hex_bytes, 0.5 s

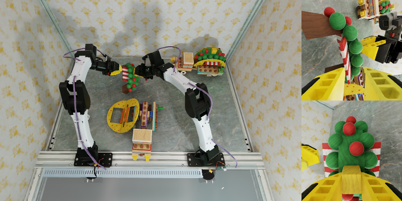R -76 796 640, -74 59 31, 66 73 18, 24. L -179 765 636, 85 51 15, 53 -83 -18, 26. Camera 954, 1 87 49, 100 -1 0

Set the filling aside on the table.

7FE802800800800800FFF80B8087A17E97F280FB84
